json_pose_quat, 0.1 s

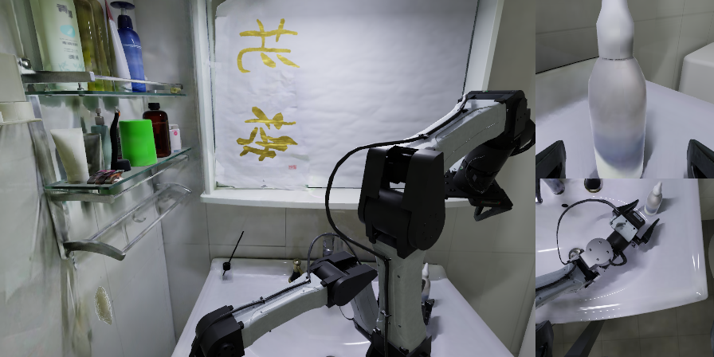R 194 -326 419, 46 -1 -89, -6 -100 -1, 98. L 396 -387 57, 68 -73 -5, -73 -68 0, 75. Camera -402 19 665, 96 7 -28, 7 -100 -1
{"right": {"position": [0.194, -0.326, 0.419], "rotation": [0.000, 0.971, -0.028, 0.237], "gripper": 0.098}, "left": {"position": [0.396, -0.387, 0.057], "rotation": [0.274, 0.664, -0.288, 0.633], "gripper": 0.075}}

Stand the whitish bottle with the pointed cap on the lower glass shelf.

{"right": {"position": [0.194, -0.326, 0.418], "rotation": [0.001, 0.971, -0.028, 0.237]}, "left": {"position": [0.423, -0.408, 0.049], "rotation": [0.268, 0.669, -0.298, 0.626]}}
